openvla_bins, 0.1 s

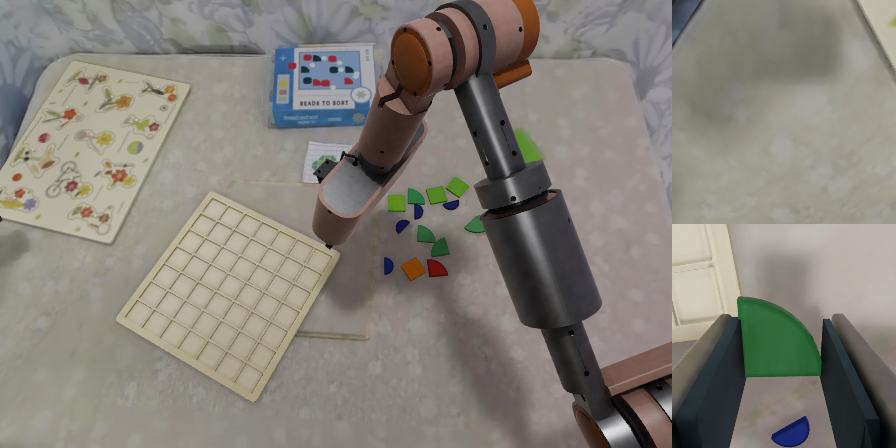R 16 -4 571, -15 38 91, 60 -70 39, 24. L -477 10 553, 2 43 90, 76 -59 27, 78. Camera 582, -3 -42 -91

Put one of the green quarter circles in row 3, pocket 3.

107 131 127 132 122 126 63 128 128 128 128 128 128 255
